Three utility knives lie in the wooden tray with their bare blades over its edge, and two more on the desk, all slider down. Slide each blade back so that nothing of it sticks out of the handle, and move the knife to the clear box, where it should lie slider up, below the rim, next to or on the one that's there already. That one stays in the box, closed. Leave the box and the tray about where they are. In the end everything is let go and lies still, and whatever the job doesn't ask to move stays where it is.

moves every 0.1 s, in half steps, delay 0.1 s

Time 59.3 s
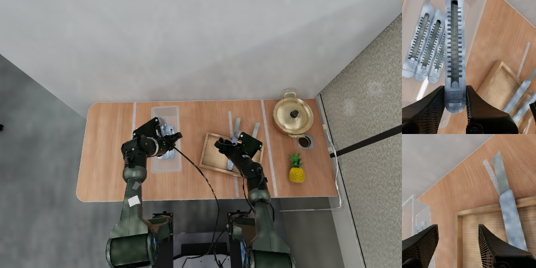C571 R521706312468567567579558479045 L469700307529591530584461538024

R542508493521508455500 L454528525507522546490
R540506490518508454500 L459524525507520546490
R536506487517508452500 L461522525509520545490
R529504491511508466500 L475514521508514532490
R525508491508508468500 L480514518506512528490
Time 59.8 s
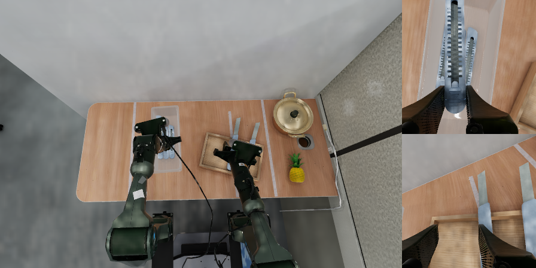C571 R528708310491564577594531485045 L460706310502596529597492521024

R521512489504508470500 L484516513505512527490
R520514487504508470500 L486518512505512527490
R520512491504508477500 L490514510504510520490
R519514494502508478500 L494514510505508518490
R515516494501508477500 L496516509503510519490
